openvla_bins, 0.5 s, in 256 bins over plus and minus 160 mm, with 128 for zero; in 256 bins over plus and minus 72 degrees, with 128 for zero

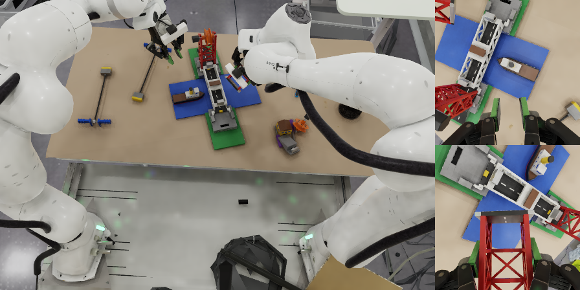R 82 -230 1118, -32 25 91, -68 -73 -4, 57. L -142 -291 1123, 29 59 75, -76 62 -19, 27. Camera 1051, 2 -44 -90

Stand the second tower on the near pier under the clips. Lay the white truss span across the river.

118 153 113 145 132 110 51 85 104 148 118 130 108 83
